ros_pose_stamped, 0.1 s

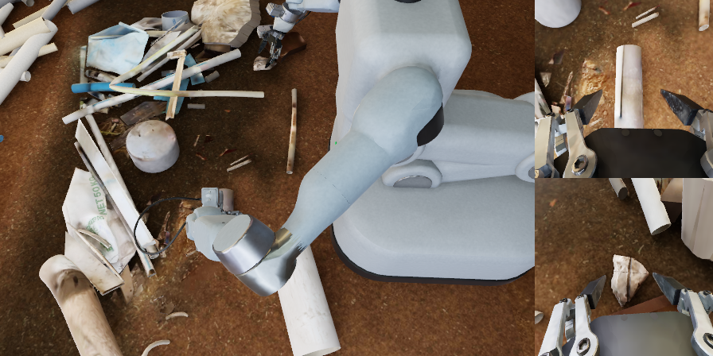R 273 -618 31, 44 17 -88, 34 -94 -1, 86. L 383 113 101, 3 -50 -87, -100 -6 0, 97. Camera 226 683 1304, 1 -51 -86, -100 -2 0
right_pose: {position: {x: 0.2727, y: -0.6179, z: 0.0307}, orientation: {x: -0.956, y: -0.167, z: -0.237, w: 0.046}}
right_gripper: {position: 0.0858}
left_pose: {position: {x: 0.3830, y: 0.1128, z: 0.1014}, orientation: {x: 0.702, y: -0.663, z: 0.188, w: 0.178}}
left_gripper: {position: 0.0974}

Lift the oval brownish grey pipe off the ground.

right_pose: {position: {x: 0.2728, y: -0.6191, z: 0.0653}, orientation: {x: -0.955, y: -0.169, z: -0.238, w: 0.044}}
right_gripper: {position: 0.0866}
left_pose: {position: {x: 0.3841, y: 0.1131, z: 0.1006}, orientation: {x: 0.702, y: -0.663, z: 0.188, w: 0.177}}
left_gripper: {position: 0.0977}
